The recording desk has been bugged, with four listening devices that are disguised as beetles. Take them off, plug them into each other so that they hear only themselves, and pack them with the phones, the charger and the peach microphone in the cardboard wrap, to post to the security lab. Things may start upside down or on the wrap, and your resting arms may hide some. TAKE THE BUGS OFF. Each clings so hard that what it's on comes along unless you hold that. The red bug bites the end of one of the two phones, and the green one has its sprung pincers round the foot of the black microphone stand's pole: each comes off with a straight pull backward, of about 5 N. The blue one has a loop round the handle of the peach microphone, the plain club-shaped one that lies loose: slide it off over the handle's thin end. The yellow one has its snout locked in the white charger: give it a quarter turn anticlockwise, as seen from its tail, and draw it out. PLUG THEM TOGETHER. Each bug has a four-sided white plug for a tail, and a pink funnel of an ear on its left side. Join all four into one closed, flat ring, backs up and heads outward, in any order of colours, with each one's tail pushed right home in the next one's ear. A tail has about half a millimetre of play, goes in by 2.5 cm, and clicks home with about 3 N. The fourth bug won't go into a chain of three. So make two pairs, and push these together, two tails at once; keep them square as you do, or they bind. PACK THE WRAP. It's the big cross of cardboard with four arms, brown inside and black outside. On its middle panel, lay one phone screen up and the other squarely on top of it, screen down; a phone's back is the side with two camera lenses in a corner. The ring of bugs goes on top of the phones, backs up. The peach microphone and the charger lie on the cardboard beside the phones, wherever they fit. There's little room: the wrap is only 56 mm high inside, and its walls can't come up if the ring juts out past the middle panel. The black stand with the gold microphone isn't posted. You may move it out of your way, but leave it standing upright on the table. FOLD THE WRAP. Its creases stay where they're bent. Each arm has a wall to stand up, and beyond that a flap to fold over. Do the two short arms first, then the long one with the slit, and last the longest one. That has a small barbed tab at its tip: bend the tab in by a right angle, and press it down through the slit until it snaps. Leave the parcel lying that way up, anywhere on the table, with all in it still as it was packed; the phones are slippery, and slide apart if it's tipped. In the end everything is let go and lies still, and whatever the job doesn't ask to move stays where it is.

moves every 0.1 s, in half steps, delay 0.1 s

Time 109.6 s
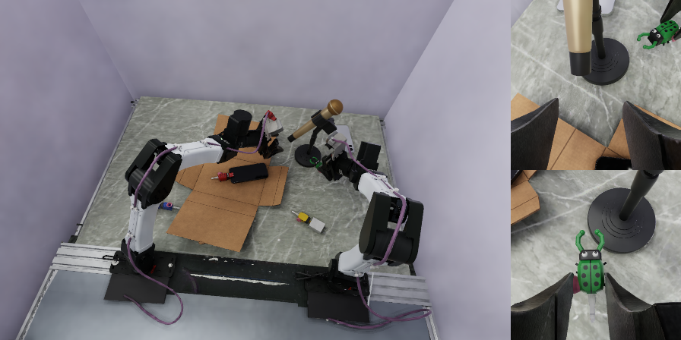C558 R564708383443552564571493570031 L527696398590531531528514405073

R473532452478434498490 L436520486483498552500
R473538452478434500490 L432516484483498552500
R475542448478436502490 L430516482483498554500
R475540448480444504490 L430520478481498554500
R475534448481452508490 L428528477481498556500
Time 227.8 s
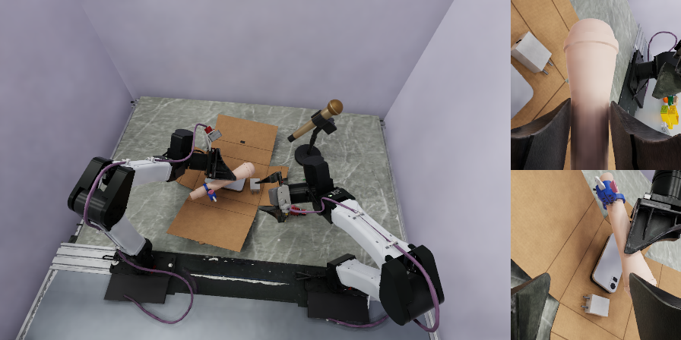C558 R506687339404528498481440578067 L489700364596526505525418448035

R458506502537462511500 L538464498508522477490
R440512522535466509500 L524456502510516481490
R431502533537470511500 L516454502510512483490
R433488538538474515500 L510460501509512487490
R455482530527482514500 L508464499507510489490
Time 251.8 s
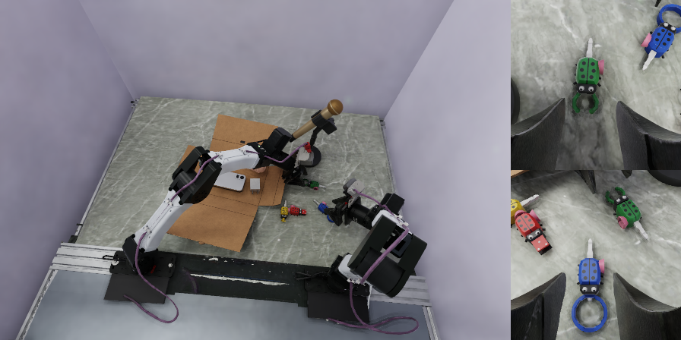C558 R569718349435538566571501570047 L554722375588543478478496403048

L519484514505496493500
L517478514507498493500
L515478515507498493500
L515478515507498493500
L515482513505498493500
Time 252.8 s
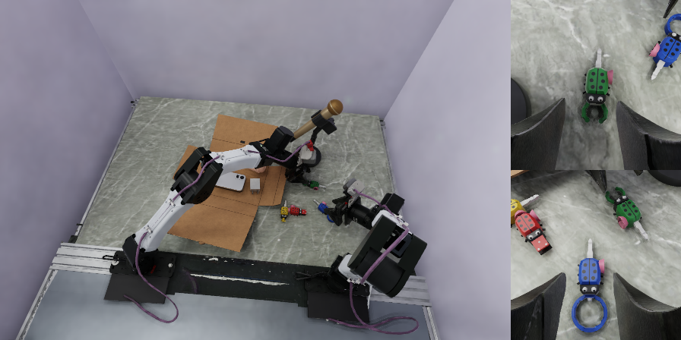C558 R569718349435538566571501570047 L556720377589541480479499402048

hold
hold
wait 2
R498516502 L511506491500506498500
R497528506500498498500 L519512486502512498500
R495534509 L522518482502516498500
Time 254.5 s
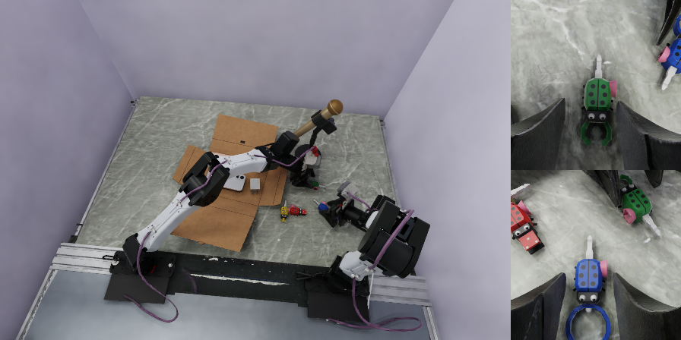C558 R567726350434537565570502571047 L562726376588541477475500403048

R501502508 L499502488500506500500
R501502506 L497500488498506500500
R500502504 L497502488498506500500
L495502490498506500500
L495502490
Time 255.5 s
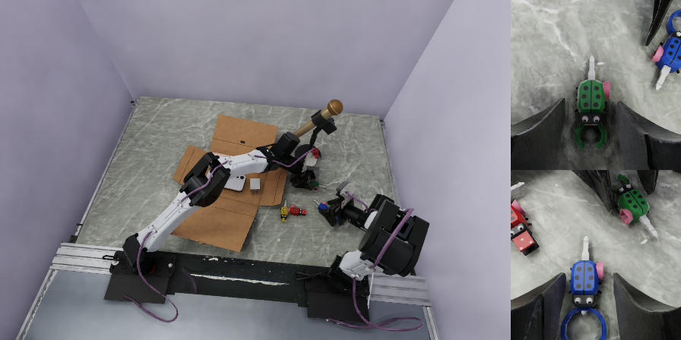C558 R567727351434538565571500571047 L562726374588541474472500404048

hold
hold
R498500500500500500460 L500500500500500500460
R498500500500500500460 L500500500500500500460
R500500500500500500465 L500500500500500500462
R500498500500500500471 L500500502500500500476
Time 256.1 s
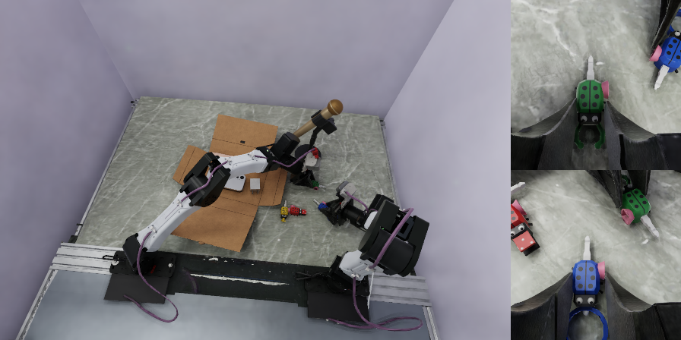C558 R567727351434538565571500571031 L562726374588541474472500404025

R500498500500500500471 L500500502500500500475
R500498500500500500471 L500500500500500500475
R500480500 L500480500
R500462500 L500460500
R500444500 L498444500500498500490
R500434504 L498428500
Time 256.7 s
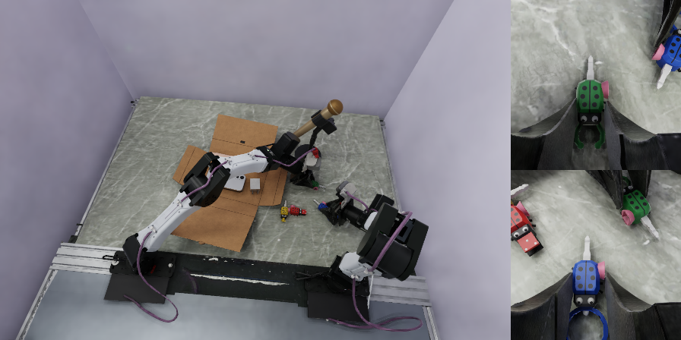C558 R566725351434538565571500571031 L561726374587541474472498404026

R494434503500506500490 L481420492504488496490
R486438495496510502490 L467406487506480495490
R466426481494518503490 L439386476505466493490
R453416468492526505490 L432362478511454489490
R433414454489538509490 L422354477513444487490
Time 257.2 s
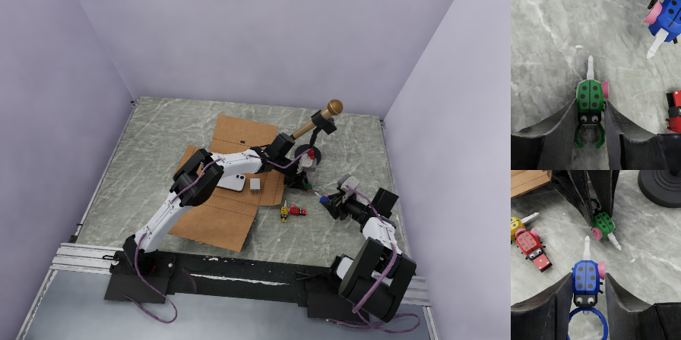C558 R564711351438537569573493568031 L553722368586546478479493403026

R425414447485548511490 L418352480515436487490
R422432443479560516490 L418362486513434487490
R428450444476570518490 L416378488511434487490
R458474460473576517490 L432404498507442489490
R490474481481582510490 L446430507505452491490
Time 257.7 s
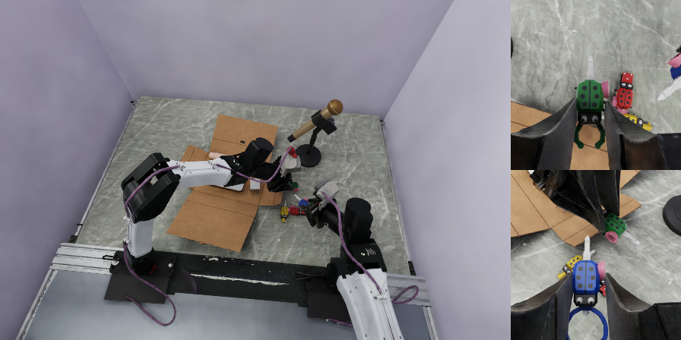C558 R541695338443536574577494563031 L536701359589545506508498400026

R506464495495582507490 L463450514503462492490
R517456508507572505490 L475472514503472494490
R522456522511564505490 L484480501502478496490
R529460535513558507490 L495476492503484494490
R528460540513550509490 L499472486505486491490
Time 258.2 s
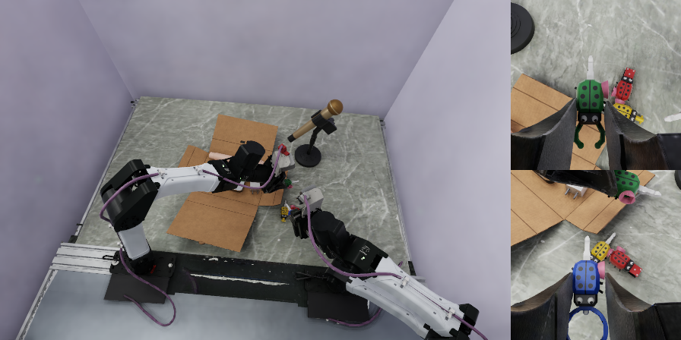C558 R535697332461545580589497545031 L531697358587545519522499402026

R515458533513536509490 L497472488505488491490
R505452532515524511490 L494470499505488491490
R501448534515518513490 L493468509505488489490
R498446538515514513490 L493468513505488489490
R494448541515512513490 L493470511505490489490
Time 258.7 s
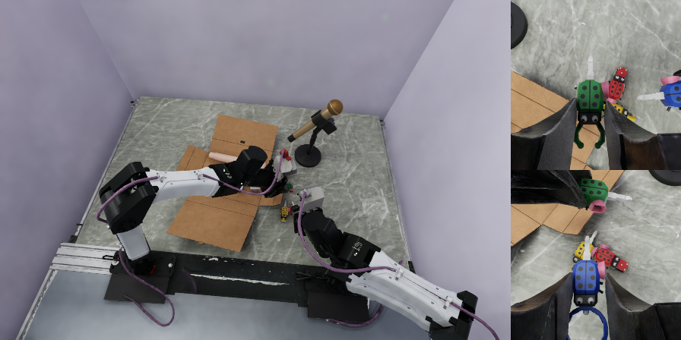C558 R537698335473545585595495532031 L531697355587546520523499403026

R493450537513510511490 L495470511505490489490
R491450529513506511490 L495470511505490489490
R490450523513504511490 L497470510505492491490
R490448521513502511490 L499476508503494494490
R492450521513504511490 L501488506
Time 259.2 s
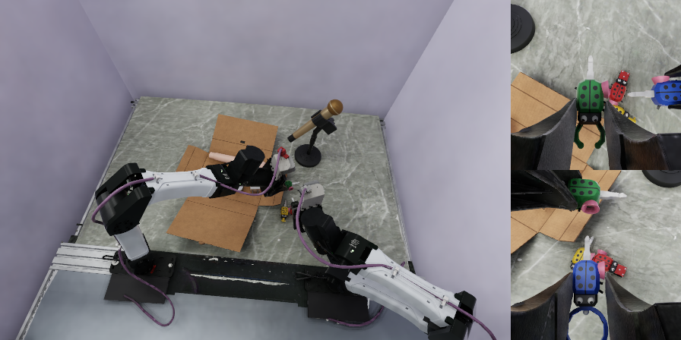C558 R538698337476545586596496529031 L530694355587543524526500404026

R492450521513504511490
R494456517513502509490 L500508500
R497472512509502505490 L500508498
R501490506 L500508498
L500508498
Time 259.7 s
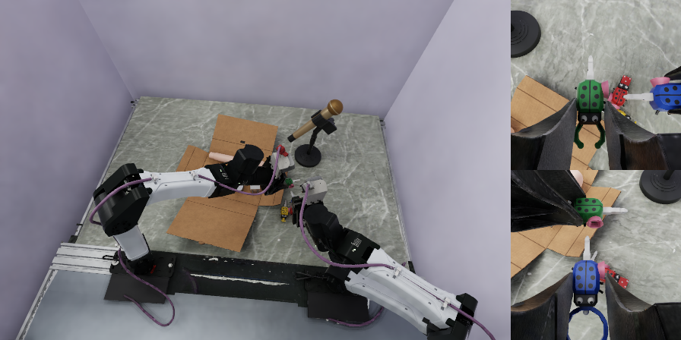C558 R536692339474539589596500528031 L531692356588541525528500404026

L500508498
L500508498
L500508498
L498508500
L498508500
L497504494
L497502486498502500490
L497500486
L494496482
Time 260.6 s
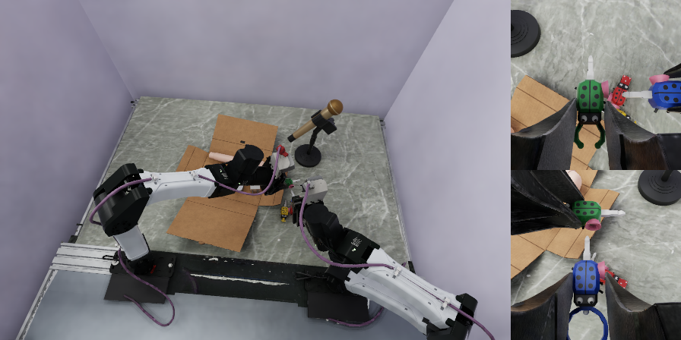C558 R536692340475538589596499527031 L530693356587541525528500404026

L494486480500500496490
L494482482
L495480486
L500476496501498494490
L500478500501498494490
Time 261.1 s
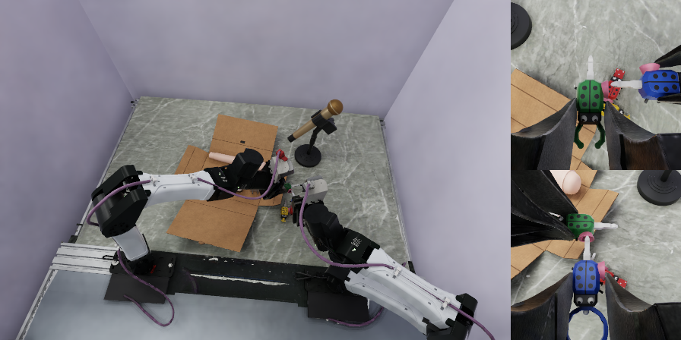C558 R537692340475538589596499527031 L530694353587543524527499404026

L498480500
L498480500
L500480500
L502482502
L502490502
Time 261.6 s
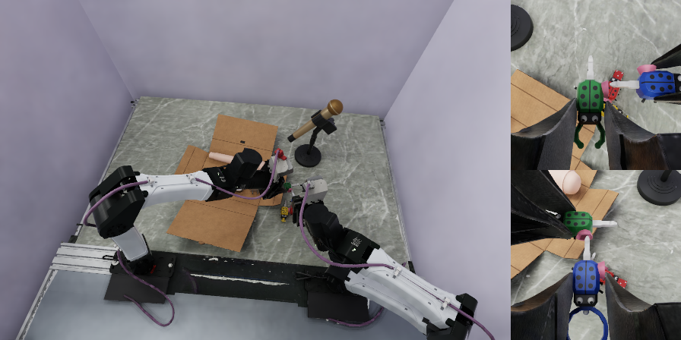C558 R537692340475538589596499527031 L529693353588541524527499404026

hold
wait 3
L502502498
L504502496
L505502493
L507502491500502500490
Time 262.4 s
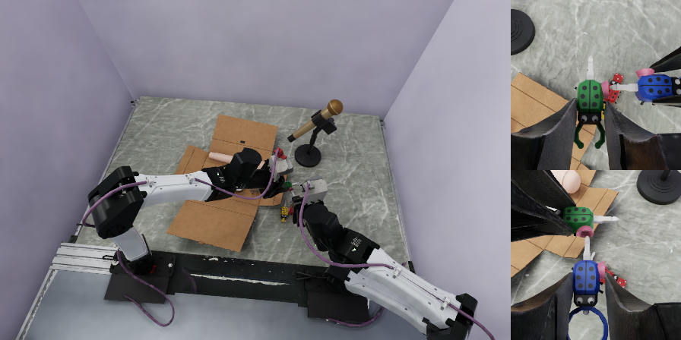C558 R537692340475539589596499527031 L530692353588540525528499404026

L507502489
L507502487
L506502483
L506502479
L506502477
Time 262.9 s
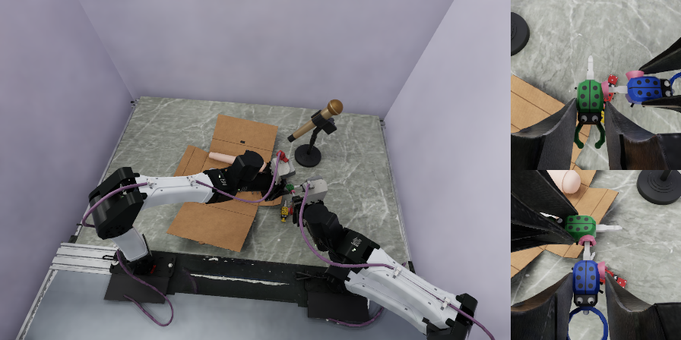C558 R537692340475539589596499527031 L531692350588540524527499404026

L506500477
L502498484
L501500486
L502500482
L502500478
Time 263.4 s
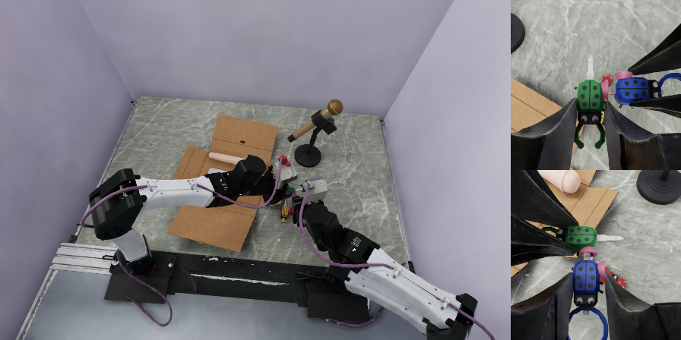C558 R537692340476539589596499527031 L532692348588540525528500404026

L502500480
L502500480496504498490
L502500480496506498490
L502500480496506498490
L502500480496506498490
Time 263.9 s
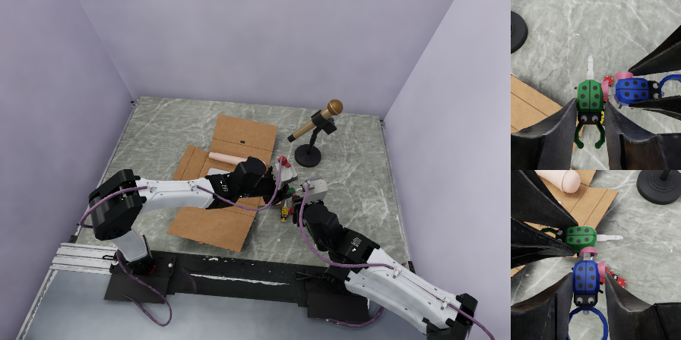C558 R537692340476539589596499527031 L532692347588540527530501405026

L504498480496506500490
L502500480496506500490
L504498482496506500490
L502500484496506500490
L503498490
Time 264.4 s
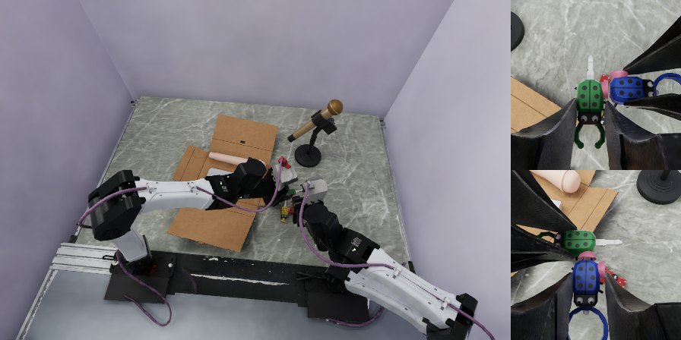C558 R537692340476539589596499527031 L532692346588540527529500404026

L501498494
L501498494
L501498494
L501498494
L503498494
L503498494
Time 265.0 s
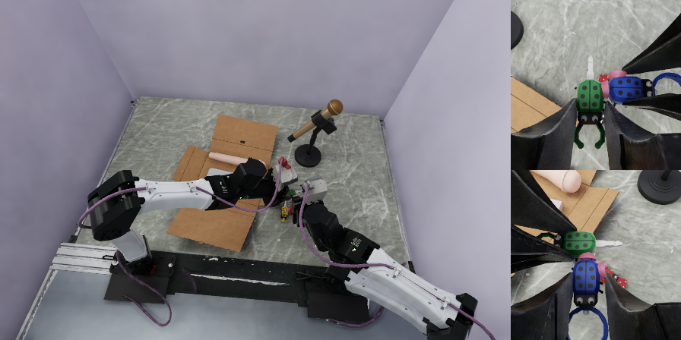C558 R537692339475539589596499527031 L532692346588540526529499404026

L503498494
L504498496
L504498496
L504498496
L504498496
L504498496
R500498502502500500514 L504498496
R500498502502500500510 L504498496
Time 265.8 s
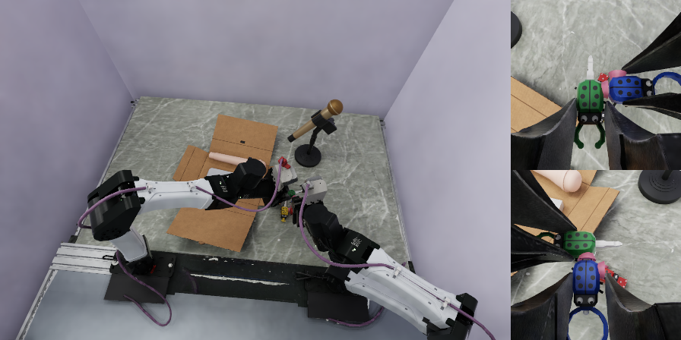C558 R537692339475539589596499528031 L532692346588540526529499404026

R500498502502500500509 L504498496
L498496518506492499490
L498496518506492499490
L498496518506492499490
R504498496 L500496516506492499490
R503496492 L500496516504494500490
R506492483 L500496516504494500490
R510492475 L500496516504494500490
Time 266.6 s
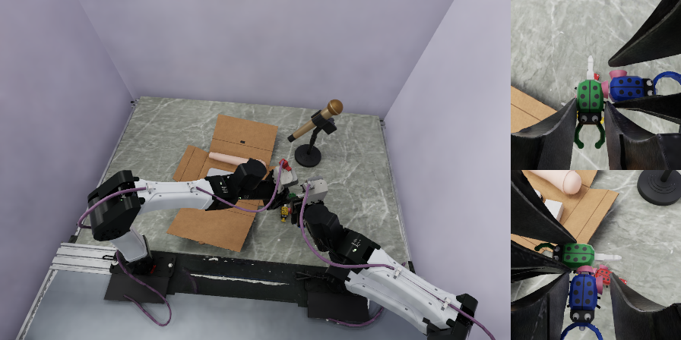C558 R537691340475538589596499527040 L533692343589540521524497403026

R514490458 L498498516504494500490
R521488448494502497500 L498498516504494500490
R525486447494504497500 L498500516504494500490
R532490453491508495500 L499498512504494500490
R533482471491512493500 L485504511504512500490
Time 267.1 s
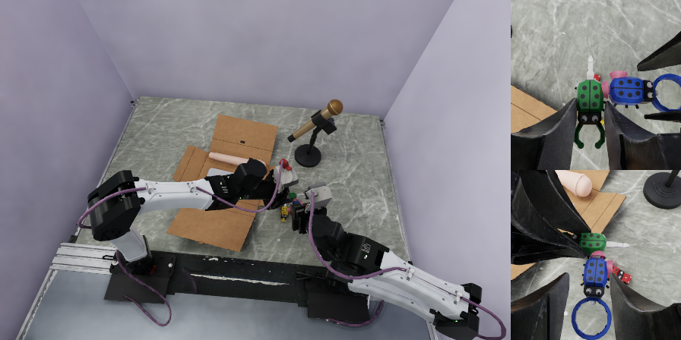C558 R536686333470534589595501531040 L533692343589540522525497403026

R531468485493514491500 L469510511502528502490
R526446498493516491500 L459514510502538502490
R518436502493514491500 L451518509502542502490
R514438503493512489500 L453524492500544504490
R513436505493516489500 L454530478499548506490
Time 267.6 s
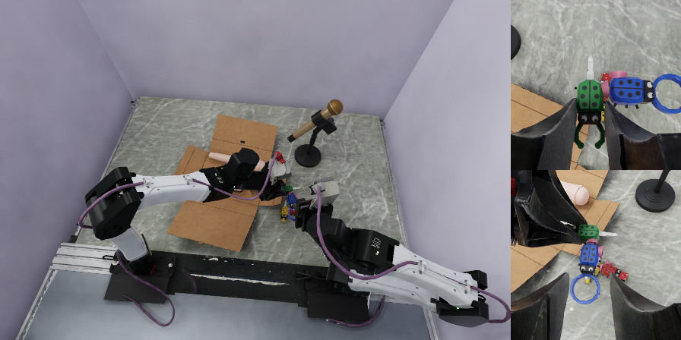C558 R536674331475535590596503526040 L529690349592537514515500401026

R511436507493520489500 L449538475497548508490
R509432509493522489500 L448540477495546511490
R514462505493518489500 L458538476493536509490
R513516513491526489500 L454538476493540509490
R510562521491536491500 L450536481493548509490
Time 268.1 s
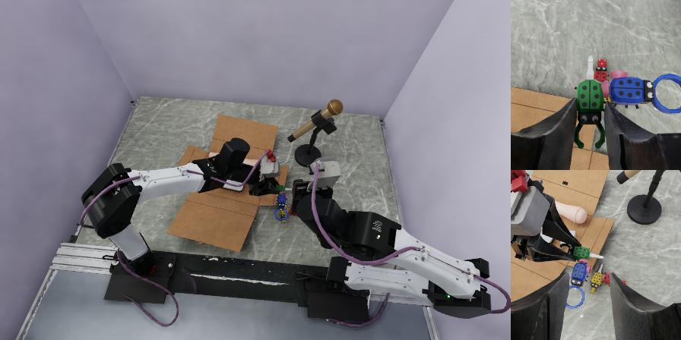C558 R534658334483536592598503517040 L523692349592538496494503400026

R508566519493532491500 L454534484493542509490
R508588517493530489500 L457534486491540509490
R513598513495526490500 L456542476489542509490
R515602513498524496500 L451546474487544509490
R515574511500520500500 L456542478485534509490
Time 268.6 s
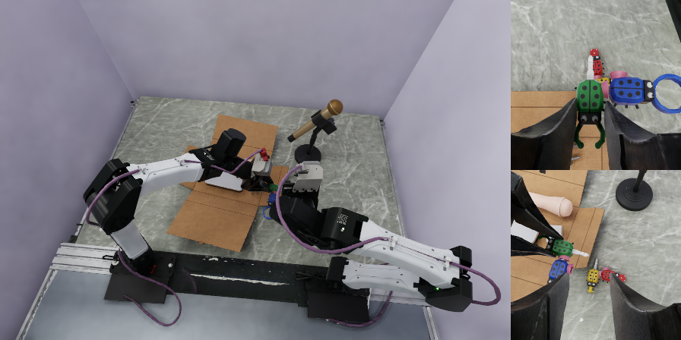C558 R531671337498540592600498503040 L518692351590539480475507403026

R511574509500518500500 L454540476485534509490
R511578509500518500500 L453538470483538510490
R513596509500518498500 L449536475483542508490
R515580507500514496500 L453536474481532508490
R515578507500514498500 L451536466479530508490
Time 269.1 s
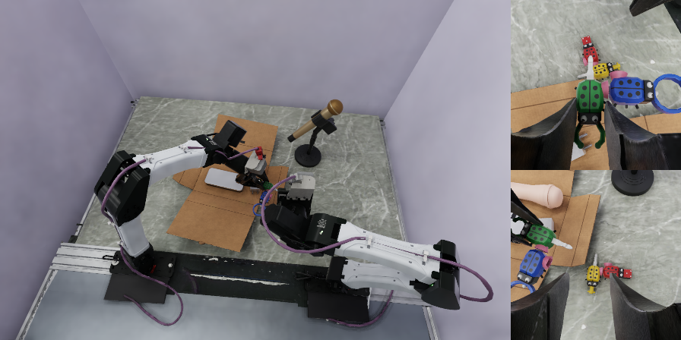C558 R531686339505541591600498496040 L514694354584543466458510410026

R513576507502512500500 L450532458477530508490
R515594507502514498500 L452524464476532506490
R516578504500512496500 L457522468474526504490
R514572505502512498500 L456522464472522505490
R513562507502512500500 L458518460472520505490
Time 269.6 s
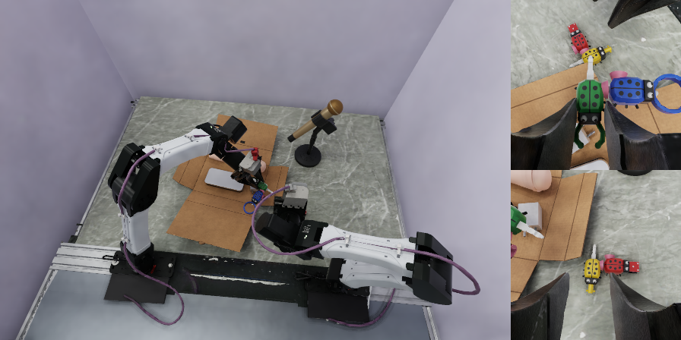C558 R530700340508541591600498492040 L510697355577546456445511417026

R516570504502510498500 L462512463472518505490
R520562502502510496500 L467510467472512503490
R520550502502510498500 L469508467470508503490
R520540502502510498500 L473508464468506503490
R522538500502508496500 L477504468470504503490
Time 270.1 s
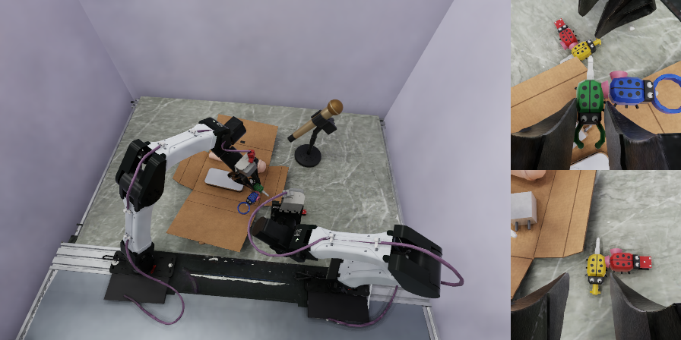C558 R529710341510541591599500489040 L507699354572548449438512423026

R526536500501508494500 L479504470470502503490
R528534499501508492500 L479504470470500503490
R526528500501508492500 L479504472468500503490
R528528497499508492500 L484502475470500505490
R530530497499506492500 L488500477476500504490
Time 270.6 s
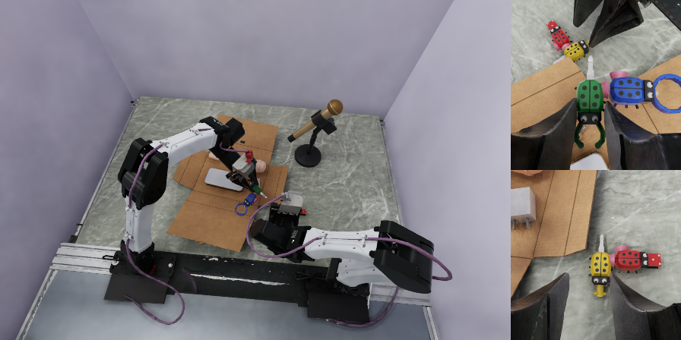C558 R528714341510540591599502488040 L505700353571546446436509424026

R532528495499506490500 L492492479482500502490
R532524495499506490500 L492490479484498501490
R532518495499506488500 L494492480486498501490
R532516495499506490500 L495496486490498501490
R532516495499506488500 L495498490492500503490
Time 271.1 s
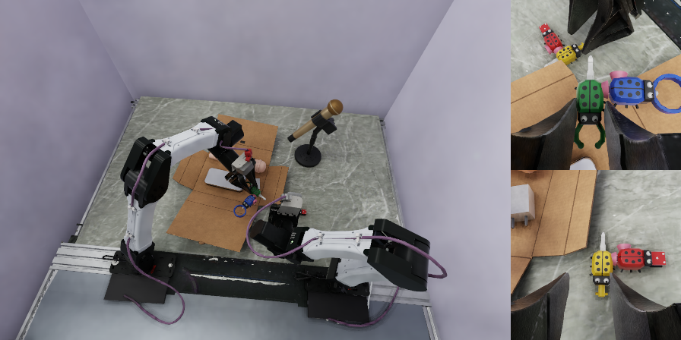C558 R528716342510540591599503488040 L504699351570542443436504424026

R534516495499506488500 L495502492
R530514495497506488500 L496504496
R524510496497504490500 L498504500
R518506496497502492500 L500504502
R510504497 L500504502
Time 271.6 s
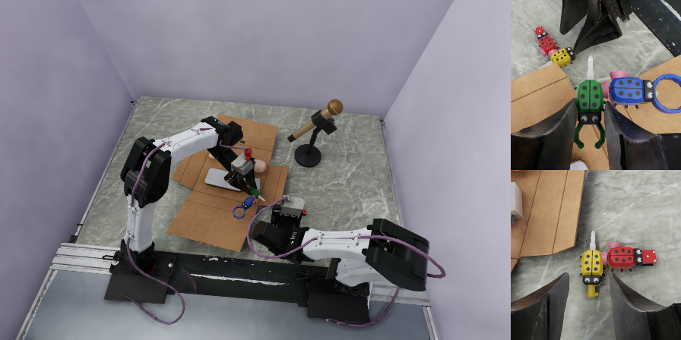C558 R531718341514540591599500485040 L504699350570541441436500423026

R506502497 L500504502
L500504502
L500504502
L500504502
L500504502
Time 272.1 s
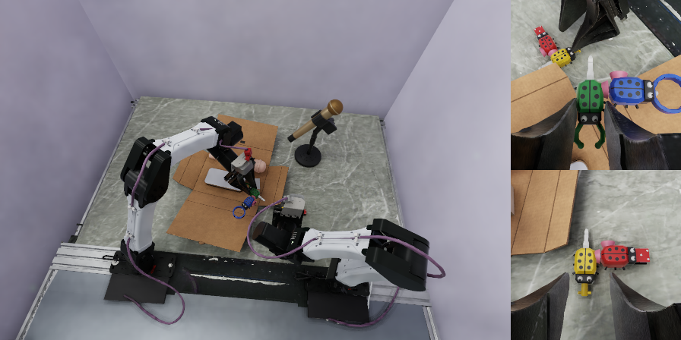C558 R532718341515540590599497485040 L504699350570541441436500423026

L500504502
L500504502
R496498500 L500504502
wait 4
R493512507500500504500
R489522511501502506500
R487528515501502508500
R491532515
R491528513
R489524511
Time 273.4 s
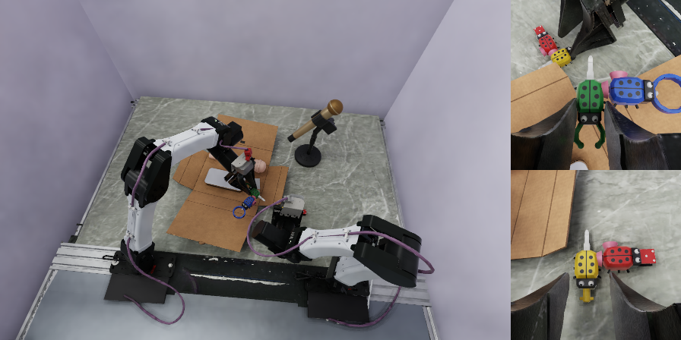C558 R532722343516540590598499482040 L504699350570541441436500423026

R489522511498496502500
R489524509496494502500
R491524509496494502500
R490522505494494503500
R488518503494494503500
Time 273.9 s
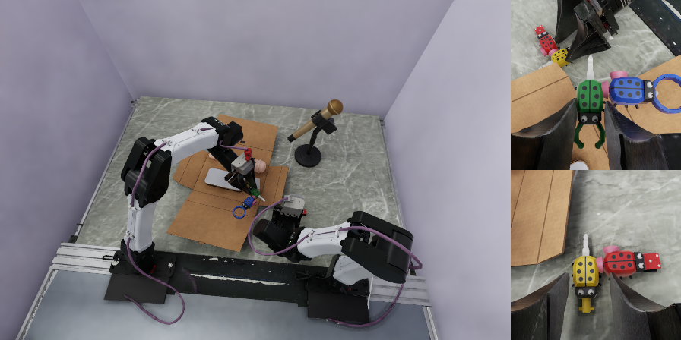C558 R532724345517538591598500481040 L504699350570541442436501423026

R486514499494494503500
R486514497494492501500
R488514497494492501500
R490514497494494501500
R492512497494494501500
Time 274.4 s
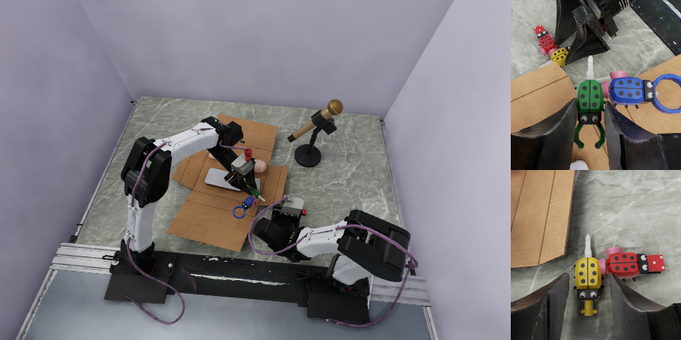C558 R532725346516539591598501482040 L504699350570541442436501423026

R494510497494496501500
R496506498
hold
hold
hold
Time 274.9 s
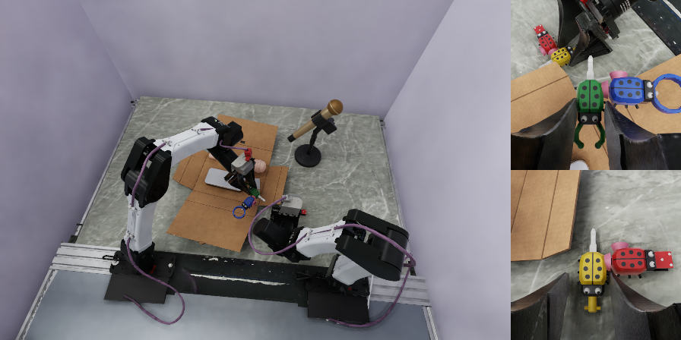C558 R530726345514541590599501484040 L504699350570541442436501423026

hold
hold
R502498500502500500460
R502498500502500500460
R502498500502500500474
R502498500502502500475
